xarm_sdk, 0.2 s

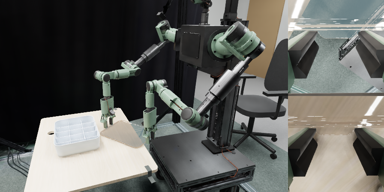R 631 -134 15, 1 -2 -100, 77 64 0, 42. L 420 121 11, -1 2 -100, -77 -64 -1, 44. Base. Camera 779 1123 677, -29 -89 -34, -95 30 0
right.set_servo_cartesian([631.2, -134.4, 14.8, -179.7, 1.2, 129.6])
right.set_gripper_position(477)
left.set_servo_cartesian([419.9, 120.9, 10.9, -179.6, 1.5, -50.2])
left.set_gripper_position(492)
base.move(0.0, 0.0, 0.0)

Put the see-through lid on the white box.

right.set_servo_cartesian([629.1, -130.9, 14.8, -179.7, 0.5, 129.7])
right.set_gripper_position(412)
left.set_servo_cartesian([421.7, 118.8, 11.9, -179.6, 0.9, -50.6])
left.set_gripper_position(419)
base.move(-0.1, -0.1, 0.0)
